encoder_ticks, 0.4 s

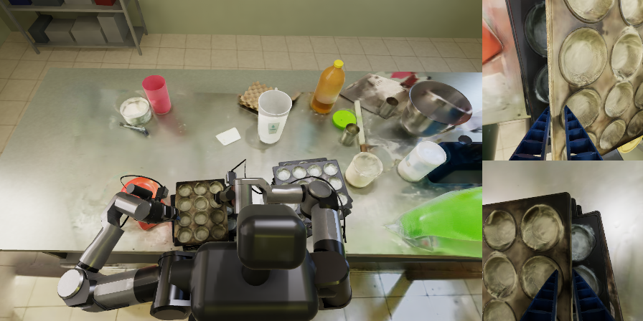R joints -78 -27 66 -107 -52 82 2, 357 98 149, 32 28 -90, 10 -96 -26, 18. L joints 9 73 14 -124 92 78 59, 270 298 150, 16 -36 -92, 9 -92 38, 16. Camera -96 49 1243, 52 -2 -85, -1 -100 2
1159,1742,2803,835,1453,2983,2070,18,2153,2881,2206,635,3094,2940,2723,16

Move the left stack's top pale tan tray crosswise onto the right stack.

1141,1705,2770,809,1415,3005,2059,0,2112,2909,2212,615,3121,2956,2674,0
